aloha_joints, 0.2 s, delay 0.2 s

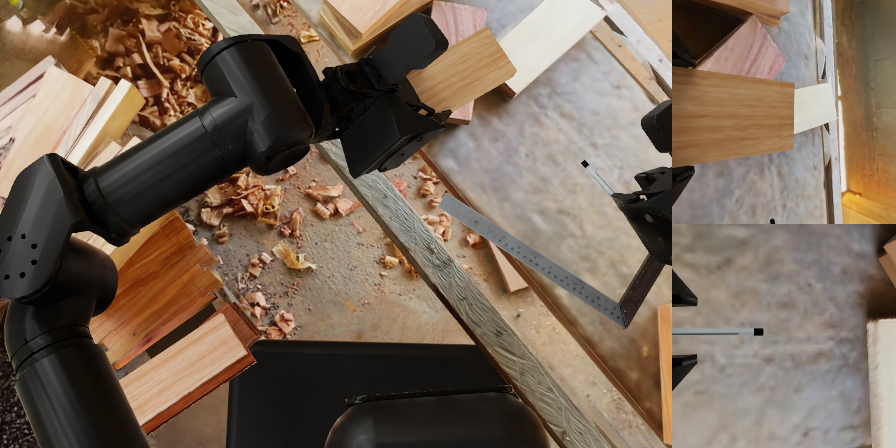R joints 84 -85 -82 -127 -87 67 3, 346 -369 57, 30 19 -93, 54 -84 0, 35. L joints -77 25 -78 -94 82 52 3, 502 -103 103, 30 -66 -69, -91 -41 0, 74. Camera 169 54 991, 19 -2 -98, -11 -99 0
[-1.344, 0.432, -1.362, -1.639, 1.435, 0.911, 0.054, 0.71, 1.473, -1.484, -1.430, -2.210, -1.522, 1.177, 0.046, 0.33]

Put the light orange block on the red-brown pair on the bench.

[-1.358, 0.303, -1.410, -1.445, 1.340, 0.857, -0.054, 0.31, 1.473, -1.484, -1.430, -2.210, -1.522, 1.177, 0.046, 0.34]
